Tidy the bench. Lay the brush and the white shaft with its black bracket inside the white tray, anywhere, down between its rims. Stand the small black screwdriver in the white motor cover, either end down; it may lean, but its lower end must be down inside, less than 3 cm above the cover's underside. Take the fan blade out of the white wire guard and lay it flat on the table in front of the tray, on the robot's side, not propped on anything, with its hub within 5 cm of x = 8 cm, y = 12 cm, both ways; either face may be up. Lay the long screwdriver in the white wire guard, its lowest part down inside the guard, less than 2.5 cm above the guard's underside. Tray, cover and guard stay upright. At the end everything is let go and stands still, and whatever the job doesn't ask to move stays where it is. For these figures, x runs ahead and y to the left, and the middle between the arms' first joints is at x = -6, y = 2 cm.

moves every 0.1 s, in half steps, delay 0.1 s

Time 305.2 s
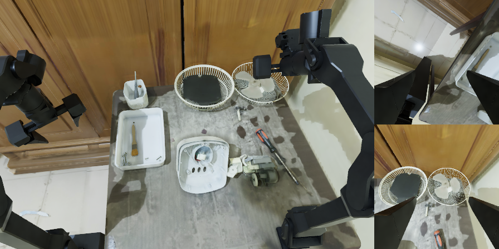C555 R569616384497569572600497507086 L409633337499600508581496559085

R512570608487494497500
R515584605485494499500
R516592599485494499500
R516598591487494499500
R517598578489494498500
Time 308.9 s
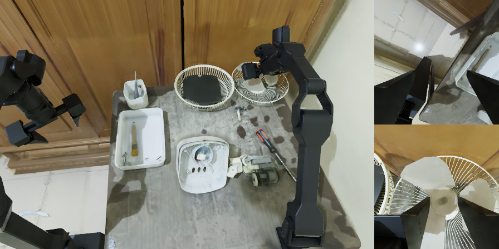C555 R576661424491583554598498519041 L409633337499600508581496559085

R422404489526486505490
R415408488526486505490
R415404488526486507490
R417406488526486505490
R417406488528486504490
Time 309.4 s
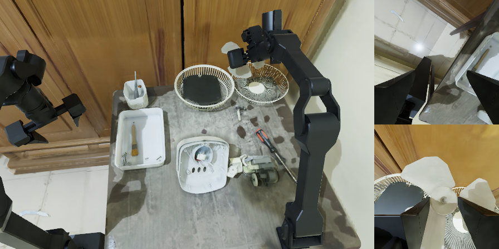C555 R554636423479567571595496531041 L409633337499600508581496559085

R419404487528486504490
R417404488528486506490
R417402488526486507490
R417406488526486505490
R425410486523486503490
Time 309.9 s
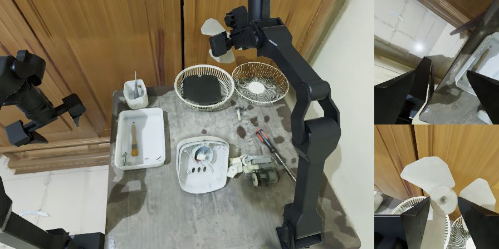C555 R533613421467549581590492542041 L409633337499600508581496559085

R432420489521488503490
R462452494513494503490
R491482498
R502500502
hold
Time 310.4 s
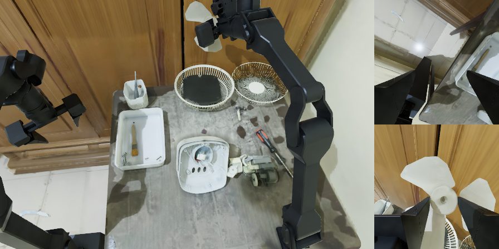C555 R522601420461539583588489547041 L409633337499600508581496559085

hold
R500494498
hold
hold
R486504493500496500490
R452522476495490497490
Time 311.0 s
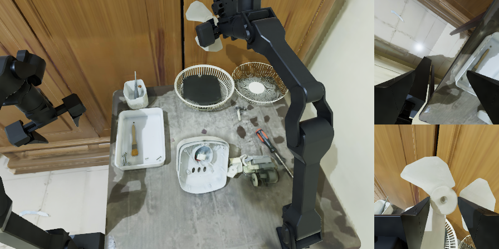C555 R522601420461539583588489546041 L409633337499600508581496559085

R404550448487480495490
R359574410480472492490
R335594375477464489490
R325608338476456485490
R329618302473452481490
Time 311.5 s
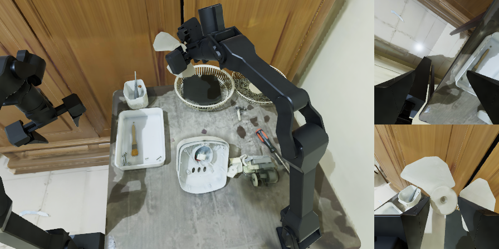C555 R496614403449550570577490563041 L409633337499600508581496559085

R349622273474450477490
R377624253476450475490
R414624244478450474490
R451618251482452473490
R484604272486454472490
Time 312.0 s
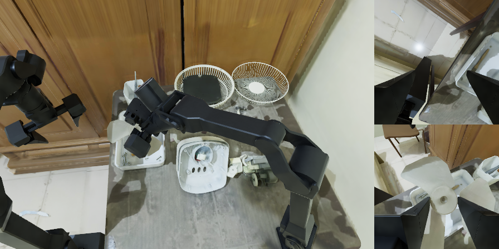C555 R462647338439575527537496593041 L409633337499600508581496559085

R509590299490460474490
R525572337493466479490
R529554383495476485490
R520532432498486490490
R508512474499494496490
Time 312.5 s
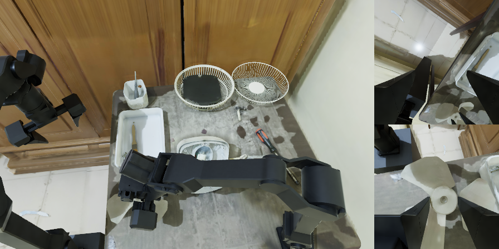C555 R466664297449586505508499600041 L409633337499600508581496559085

R501500496
hold
hold
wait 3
R502512500
R502522500
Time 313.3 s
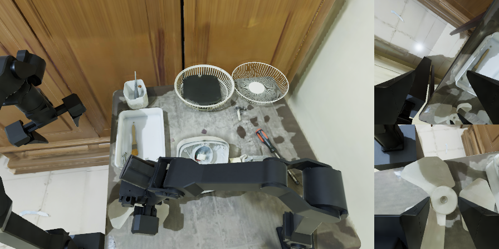C555 R466665295450586504506499600041 L409633337499600508581496559085

R500528502
R500530500
R500528500
R500528500
R500520500
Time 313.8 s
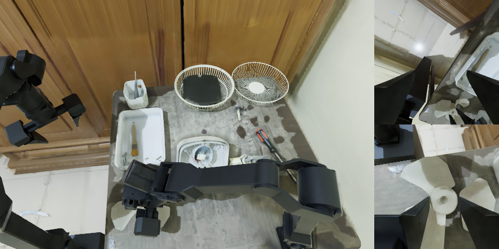C555 R466671295450586504506499600041 L409633337499600508581496559085

R500510500
R502506500500500500516
R500504500500500500516
R500502500500500500515
R500500500
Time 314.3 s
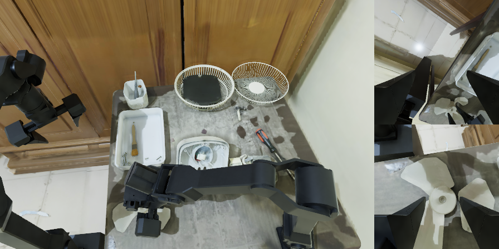C555 R467673295450586504506499600055 L409633337499600508581496559085

hold
hold
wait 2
R505464503500502500492
R509430504500502498492
R531406520500506498500
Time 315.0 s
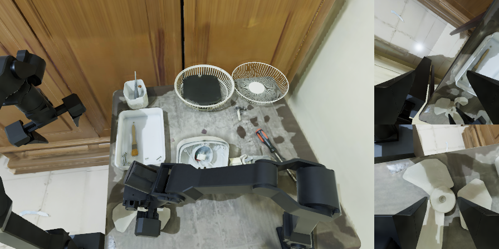C555 R467670295450587504506499600047 L409633337499600508581496559085

R556408531498510498500
R568408540497514497500
R568408538497514497500
R568408538497514497500
R568412538497514497500
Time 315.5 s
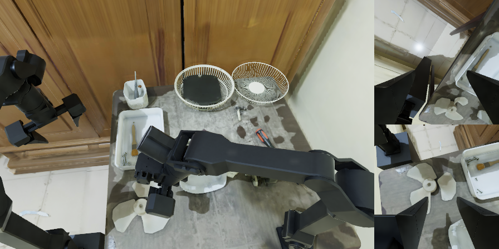C555 R481646303453588508517500599046 L409633337499600508581496559085

R570410538497514497500
R570410538497514497500
R568410538499512496500
R568412538499514496500
R563418533499512496500
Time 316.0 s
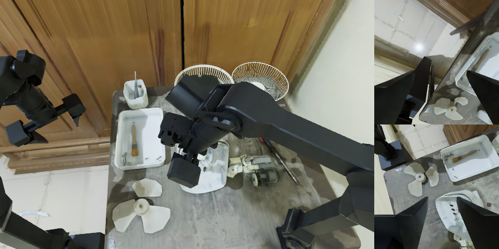C555 R497623313457590511529501596046 L409633337499600508581496559085

R558426530498510498500
R533460517498506498500
R509488504
hold
hold
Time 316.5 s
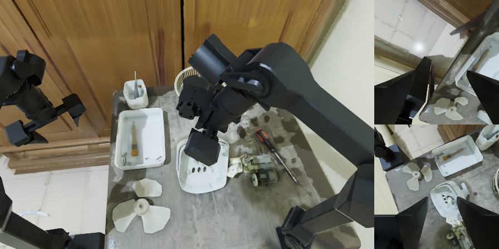C555 R506612318459590513534502594046 L409633337499600508581496559085

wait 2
R503502505
R511512520500506500500
R525526539498512498500
R542540558498518498500
R559552573498522498500
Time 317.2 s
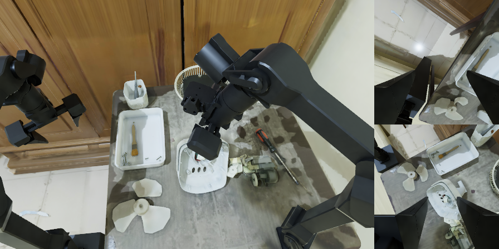C555 R509615323460591514540503592046 L409633337499600508581496559085

R575562580498526498500
R592570580498530500500
R609580574496532501500
R621584565496534501500
R632588551498536500500
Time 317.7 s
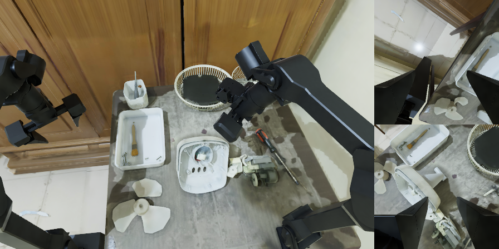C555 R532632342465591521562505578046 L409633337499600508581496559085

R636588531498536502500
R632588514497536503500
R624586497497534503500
R613578485498532502500
R599570474500528502500
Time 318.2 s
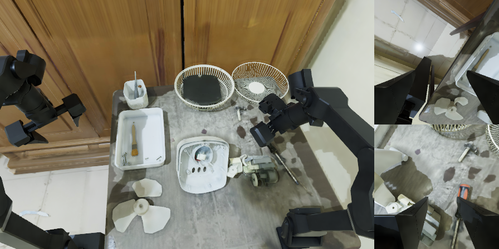C555 R564654346471591529583509555046 L409633337499600508581496559085

R581560470500524502500
R561548470500520502500
R544536476500516502500
R525520484500508502500
R509508494
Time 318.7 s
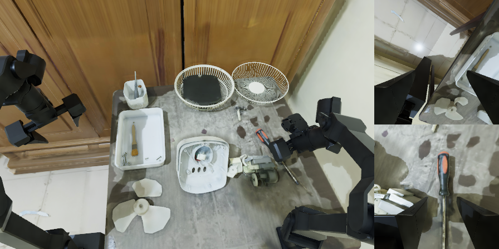C555 R580666339475591534591510539046 L409633337499600508581496559085

hold
hold
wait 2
R500510500500500500482
R500518500502500500482
R498524498500500500494
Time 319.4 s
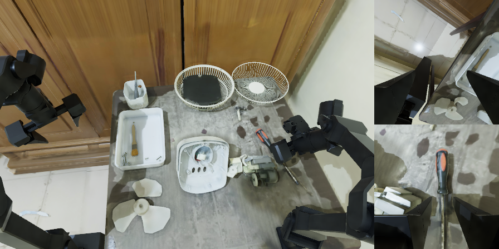C555 R581667338475590535592510539034 L409633337499600508581496559085

R498522498500500500506
R498522500
R500522500
R498522498
R498524498
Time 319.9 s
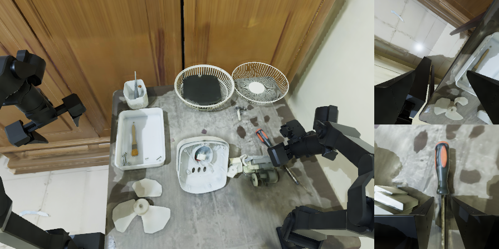C555 R581674338475590535592510539027 L409633337499600508581496559085

R500524500
R500522500
R500516500
R500510500
R500504498500498500473
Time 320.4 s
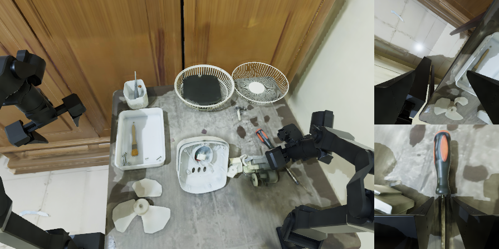C555 R580678338475590535592510539027 L409633337499600508581496559085

R500502498498498500473
R500500500500500500487
hold
hold
hold
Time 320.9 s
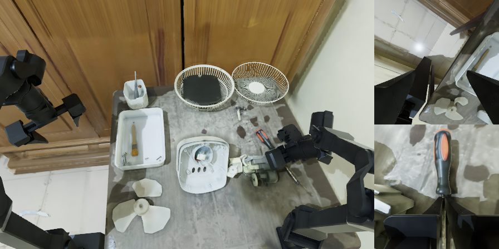C555 R580679338475590535591510539004 L409633337499600508581496559085

R503466503
R502428510
R508414543500504500496
R514420573498508498496
R517426593500508498496
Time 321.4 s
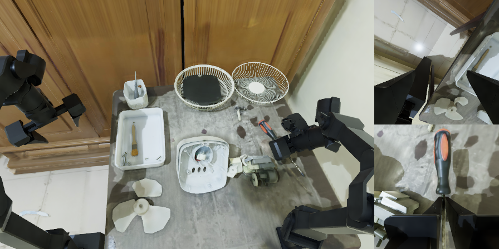C555 R581668341475591534592511539004 L409633337499600508581496559085

R517432595498508498496
R517436597498510498496
R520436598498510498496
R517436597498508498496
R517434597498508498496
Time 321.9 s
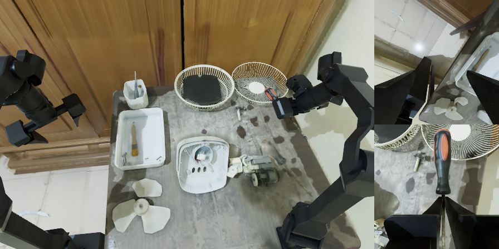C555 R586651368480592534595510530004 L409633337499600508581496559085

R515442587498508498496
R513446579500508500496
R508470545
R503490516
R498500500
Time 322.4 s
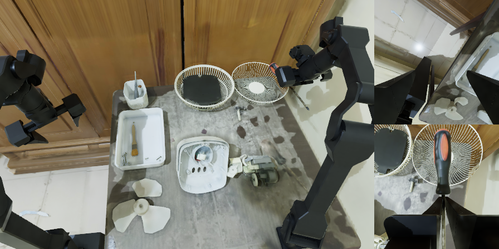C555 R589640385482593533596510525004 L409633337499600508581496559085

hold
hold
R500496502
R500496500
hold
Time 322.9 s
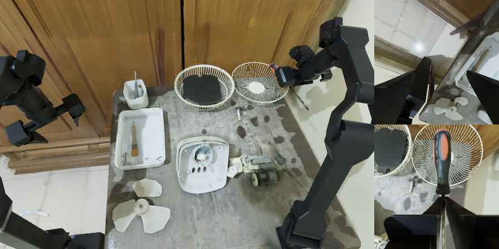C555 R589640385482593533596510525004 L409633337499600508581496559085

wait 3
R497510513498504500496
R490532545496512499496
R476558577493518497496
R467578591493524497496
R465578584495524497496
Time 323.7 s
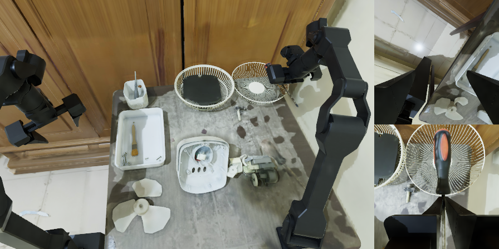C555 R587646393486594532598509518004 L409633337499600508581496559085

R476554557498518498496
R489524523500508500496
R501504504
hold
hold
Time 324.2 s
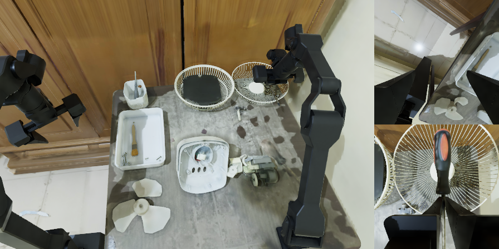C555 R582658404491595531600508506004 L409633337499600508581496559085

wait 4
R500510500496500499496
R498520498494500499496
R498524500494500499496
R500524498494500501496
R500522500494500501496
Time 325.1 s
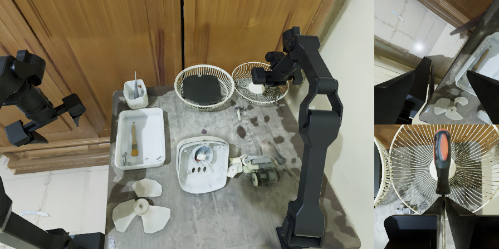C555 R582661404491596528600508506004 L409633337499600508581496559085

R500524500
R498524500496500501496
R498524500
R500522500
R500526500
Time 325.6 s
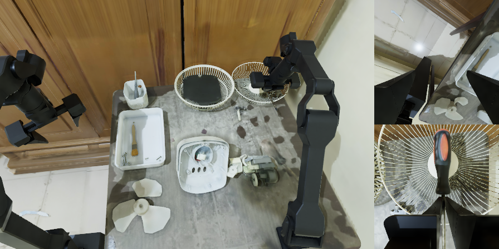C555 R582667404491597524600508505004 L409633337499600508581496559085

R500518500
R500510500
R500502500500500500520
R500500500500500500520
R498500500500500500517
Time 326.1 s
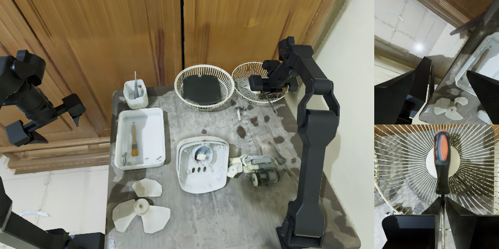C555 R582670403491597524600508505016 L409633337499600508581496559085

hold
hold
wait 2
R500474498504500499500
R498446498506500499500
R481434480505500497508
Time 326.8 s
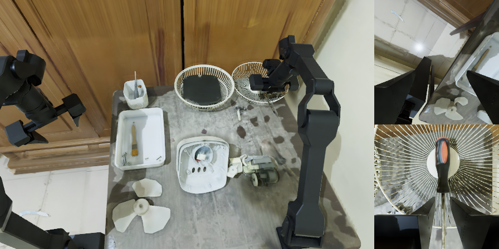C555 R581667404491596526600508506024 L409633337499600508581496559085

R467432460503502497508
R459450452501502496500
R463460453
R480480474
R494494493
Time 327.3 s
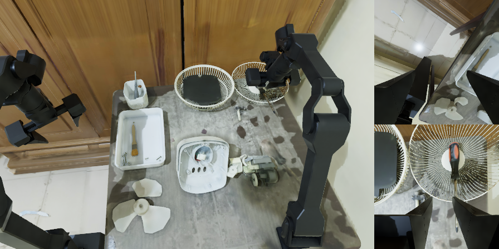C555 R573653395494596528600505506032 L409633337499600508581496559085

hold
hold
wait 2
R475522491495504497500
R420564471488508492500
R382598446483510487500
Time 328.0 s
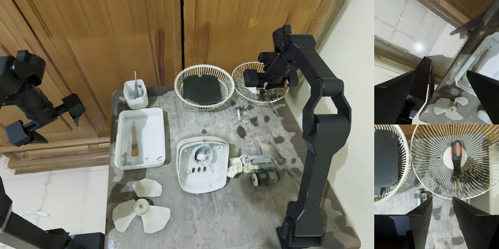C555 R570655393496596526600504504032 L409633337499600508581496559085

R400584446487506487500
R455538471494502493500
R495506495
R504496501
hold
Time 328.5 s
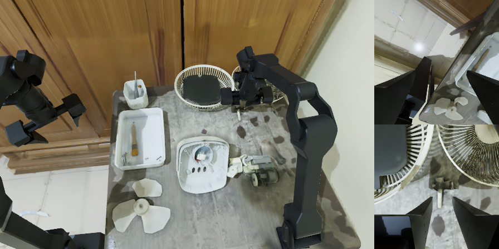C555 R555668385504598519600496500032 L409633337499600508581496559085

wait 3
R498510500506502501500
R498520500510502500500
R498528498510500500500
R500526500510500500500
R500526500510500500500
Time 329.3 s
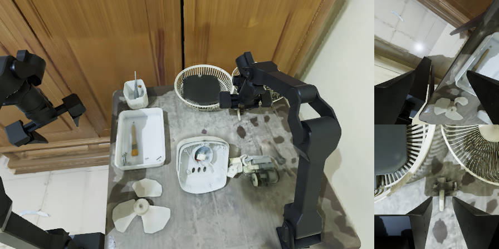C555 R554671384503597524600497500032 L409633337499600508581496559085

R500526500508502500500
R500526500
R500526500
R500518498
R502512498
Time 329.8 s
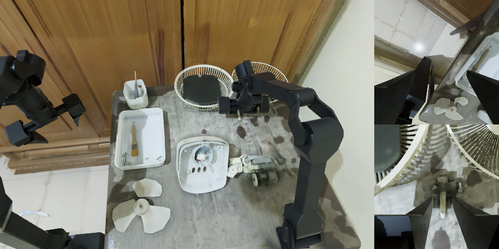C555 R554678384503595530600497499032 L409633337499600508581496559085

R500504500500500498468
R500502500500500498468
R500502502500500500483
R500500500500500500494
R500500500500500500494
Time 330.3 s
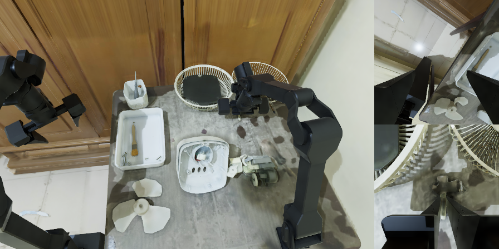C555 R554679384503595530600497500007 L409633337499600508581496559085

R502500500500500500494
R500474500
R500446500
R494418501
R489408498500498500494
R487402497500496500494
R489402498
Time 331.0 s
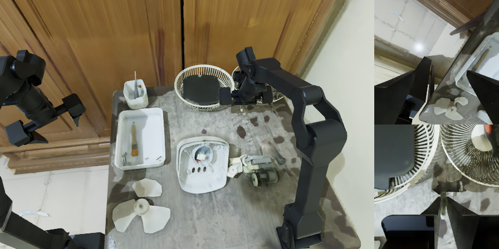C555 R553663385503596529600496500007 L409633337499600508581496559085

R491416498500496500494
R489426498
R493460497
R498486500
hold
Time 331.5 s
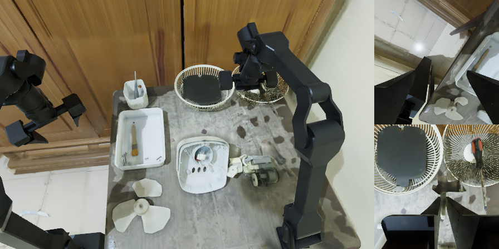C555 R551645385503595530600496503007 L409633337499600508581496559085

hold
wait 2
R480504500502494500494
R427512504502480500494
R357524501502460502494
R296536486503444503494
